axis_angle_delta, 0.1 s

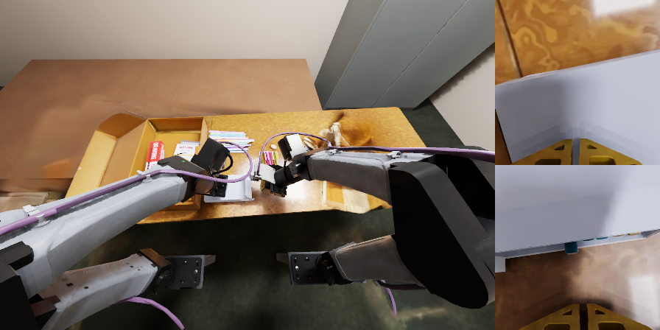R 249 -65 15, 2 54 -84, 99 -11 -5, 0. L 246 99 41, 27 -6 -96, -18 -98 1, 0. Camera 53 2 565, 46 -2 -89, -3 -100 1

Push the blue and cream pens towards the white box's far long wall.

right position: -0.4 0.7 -0.4; rotation: 0.03 0.62 0.78 1.7
left position: -0.8 0.5 -1.1; rotation: 0.44 0.90 -0.01 2.3
